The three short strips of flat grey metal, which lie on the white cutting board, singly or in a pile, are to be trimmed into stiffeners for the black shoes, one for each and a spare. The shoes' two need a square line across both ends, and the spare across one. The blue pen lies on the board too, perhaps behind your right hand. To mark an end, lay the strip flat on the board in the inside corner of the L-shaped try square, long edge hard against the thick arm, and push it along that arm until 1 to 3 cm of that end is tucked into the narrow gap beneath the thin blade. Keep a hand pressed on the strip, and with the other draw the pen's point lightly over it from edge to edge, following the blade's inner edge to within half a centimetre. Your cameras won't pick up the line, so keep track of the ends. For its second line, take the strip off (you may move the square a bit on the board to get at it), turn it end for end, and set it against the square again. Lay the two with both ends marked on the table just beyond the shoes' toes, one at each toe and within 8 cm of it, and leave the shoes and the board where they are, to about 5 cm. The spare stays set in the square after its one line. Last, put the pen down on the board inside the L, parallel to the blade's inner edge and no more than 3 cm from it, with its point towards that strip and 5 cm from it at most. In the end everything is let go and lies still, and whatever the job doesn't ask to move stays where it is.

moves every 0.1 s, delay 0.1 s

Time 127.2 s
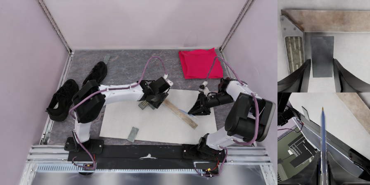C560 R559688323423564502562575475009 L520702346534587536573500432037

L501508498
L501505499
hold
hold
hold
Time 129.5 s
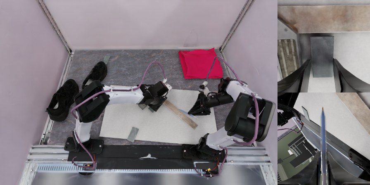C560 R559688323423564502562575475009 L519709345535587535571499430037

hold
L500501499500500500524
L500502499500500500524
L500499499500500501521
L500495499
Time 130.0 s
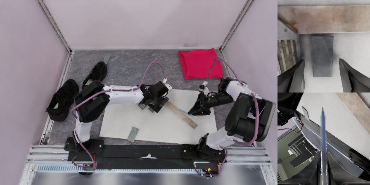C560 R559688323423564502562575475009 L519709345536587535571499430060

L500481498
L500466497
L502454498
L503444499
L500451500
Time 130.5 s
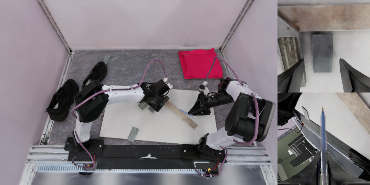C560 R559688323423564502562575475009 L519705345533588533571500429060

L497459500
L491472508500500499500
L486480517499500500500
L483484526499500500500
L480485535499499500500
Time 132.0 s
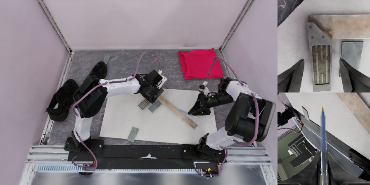C560 R559688323423564502562575475009 L512707357532589532571500430060

L498503500
L498502500
L498502500
L498502500
L498502500
L498502500
L498501500
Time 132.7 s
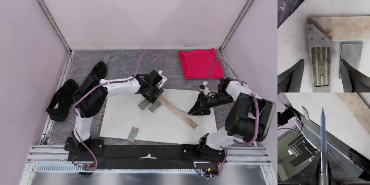C560 R559688323423564502562575475009 L512707357533589532571500429060

L498500500
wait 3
L500500497
L501500496499501501500
L505500491499503501500
L508500487499504501500
L512499483500505500500
L514499481500506500500
L516499479500507500500
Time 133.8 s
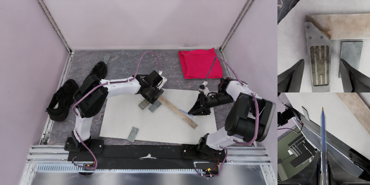C560 R559688323423564502562575475009 L513708355532589531569500428060

L516499479500506500500
L514498482500505500500
L513498484500504499500
L509490491501502497500
L507482498502501495500
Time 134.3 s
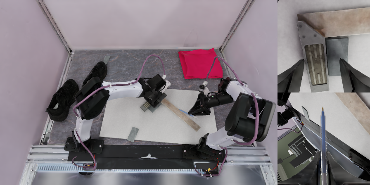C560 R559688323423564502562575475009 L516708351533590530566501425060

L505469504504499493500
L503456510506498490500
L503452510506499489500
L503452509506500489500
L502465501503512494500
L501478491501524498500
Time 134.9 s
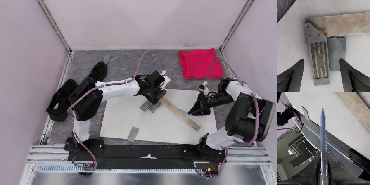C560 R559688323423564502562575475009 L516700353539586533566499425060

L500486478499542503500
L499487471499555506500
L498486466500565507500
L500486465501570508500
L499490463502572508500
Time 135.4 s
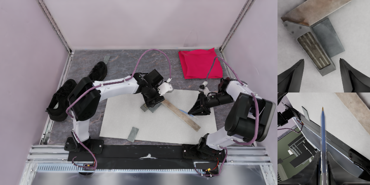C560 R559688323423564502562575475009 L513698346542591506513500401060

L496498460503572510500
L494506460503563510500
L494509465502553508500
L498511477501536504500
L500514487500522501500
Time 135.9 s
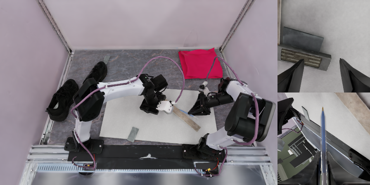C560 R559688323423564502562575475009 L511701335527595485447502415060

L501513491499512500500
L501512491499507500500
L503507492498504500500
L504503493498503499500
L504501492498503499500
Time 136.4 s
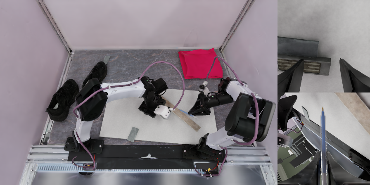C560 R559688323423564502562575475009 L511705335525595483440502420060

L504500492498502499500
L504500492
L504500492
L503500492
L502500494
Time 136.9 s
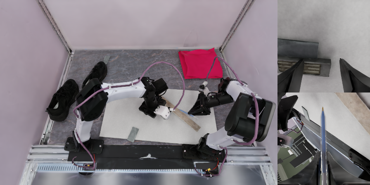C560 R559688323423564502562575475009 L511705334525595483439502421060

L501500497
hold
hold
hold
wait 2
L499500500500500500460
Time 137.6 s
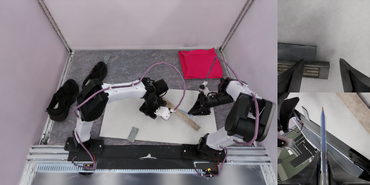C560 R559688323423564502562575475009 L512705333526595481438501421060

L499501500500501500460
L498503500500502500460
L498506499500502500484
L498509499500502500489
L498512499
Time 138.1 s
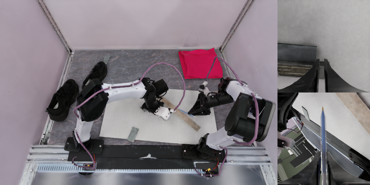C560 R559688323423564502562575475009 L512706333525595481438501422005

L499513501
L501513501
L501510502
L502507502
L501504502
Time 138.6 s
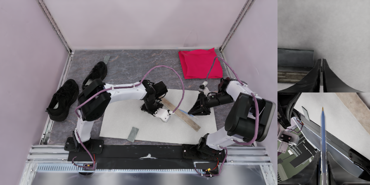C560 R559688323423564502562575475009 L511709332524595480437500422002

L501503501
L500503500
L500503500
hold
hold
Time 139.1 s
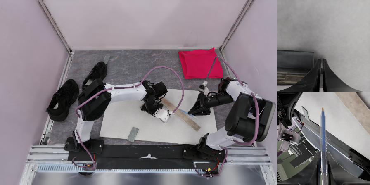C560 R559688323423564502562575475009 L511710333525595480437501423002

hold
hold
hold
L500499500500500500540
L500499500500500500540
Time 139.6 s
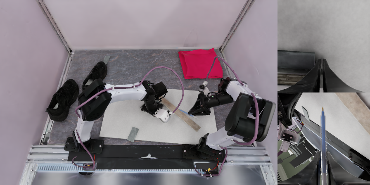C560 R559688323423564502562575475009 L511710333525595481436501423008

L500499500500500500540
L500499500501500500528
L500499501501500500523
L500499501501500500511
hold
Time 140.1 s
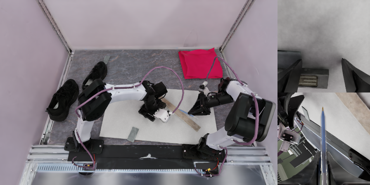C560 R559688323423564502562575475009 L511711332525595480436501423067

hold
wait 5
L499495500501500500493
L497491499501500500493
L497476498502500497495
L498462498504500494500
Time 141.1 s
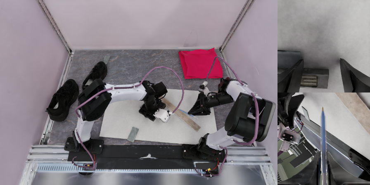C560 R559688323423564502562575475009 L511710333525595480436501423061

L499451498505500491500
L501447499506500489500
L500462499504499492500
L498479498502498496500
L499492503497488498500
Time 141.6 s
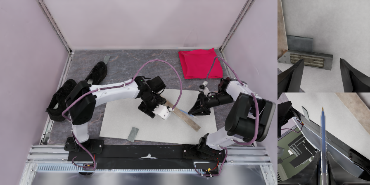C560 R559688323423564502562575475009 L513696333537592487437514423061

L500496509494478497500
L504495519490461492500
L508495528488448487500
L509495535488438482500
L513491537490434478500
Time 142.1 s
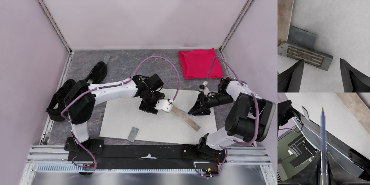C560 R559688323423564502562575475009 L512698337543590493465509407061

L517485538494431474500
L520480542498429472500
L519481542502433473500
L517483542504438475500
L513491533504453482500
